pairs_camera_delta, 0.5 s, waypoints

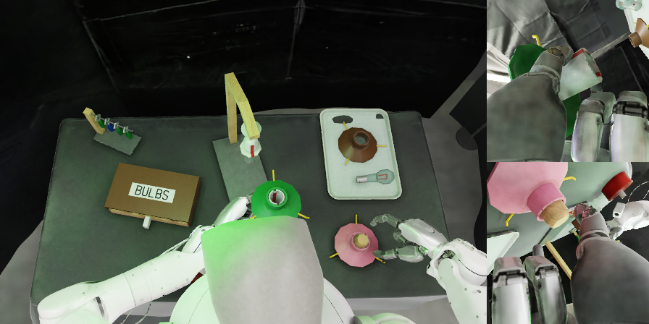R 363 209 1082, -65 28 70, -4 91 -41, 67, tips -58 -56 200, -55 -136 200, -26 -78 97, -6 -80 91, 13 -86 81. L 84 126 1052, 98 0 20, -11 -83 54, 40, tips -48 74 196, -48 124 197, -25 79 97, -4 81 92, 15 86 82. Camera 1169, 0 -40 -92

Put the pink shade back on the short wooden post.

R: position x=-130 y=-123 z=-63 rotation rx=+2.4 ry=-31.1 rz=+11.9 grip=+3 thumb thumb_x=+0 thumb_y=-1 thumb_z=+0 index index_x=+0 index_y=+1 index_z=+0 middle middle_x=+0 middle_y=+0 middle_z=+0 little little_x=+0 little_y=+0 little_z=+0 | L: rotation rx=+0.1 ry=+0.1 rz=+0.0 grip=-13 thumb thumb_x=+0 thumb_y=-1 thumb_z=+0 index index_x=+0 index_y=-1 index_z=+0 middle middle_x=+0 middle_y=+0 middle_z=+0 little little_x=+0 little_y=+0 little_z=+0
